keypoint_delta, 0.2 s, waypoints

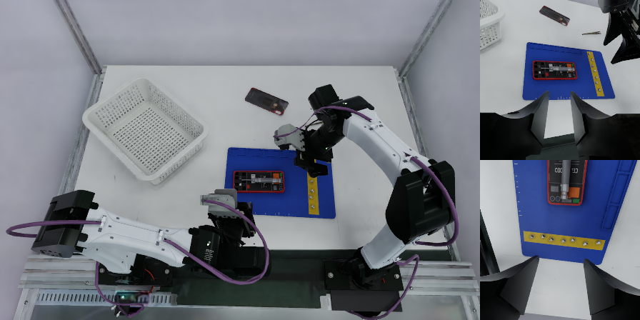R 193 819 436, -37 93 -1, 1 2 100, 70. L 2 762 293, 20 21 96, 95 -28 -14, 36. Camera 946, -1 88 48, 100 1 0

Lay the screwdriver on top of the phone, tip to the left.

R499500501503499503501501493 L499501500497500501506497500
